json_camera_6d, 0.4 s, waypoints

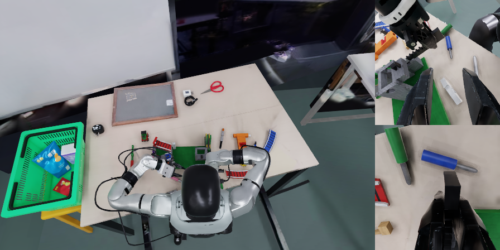R 111 240 1074, 2 55 83, -100 2 1, 10. L -23 215 1003, 88 34 32, -34 94 -6, 29. Camera 1095, -2 -51 -86
{"right": {"position": [0.111, 0.240, 1.074], "rotation": [0.013, 0.834, -0.551, -1.000, 0.021, 0.008], "gripper": 0.010}, "left": {"position": [-0.023, 0.215, 1.003], "rotation": [0.316, 0.056, -0.947, -0.343, 0.937, -0.059], "gripper": 0.029}}

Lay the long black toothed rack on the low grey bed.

{"right": {"position": [0.112, 0.238, 1.075], "rotation": [0.012, 0.835, -0.550, -1.000, 0.024, 0.014], "gripper": 0.000}, "left": {"position": [-0.023, 0.215, 1.003], "rotation": [0.318, 0.057, -0.946, -0.345, 0.937, -0.059], "gripper": 0.029}}
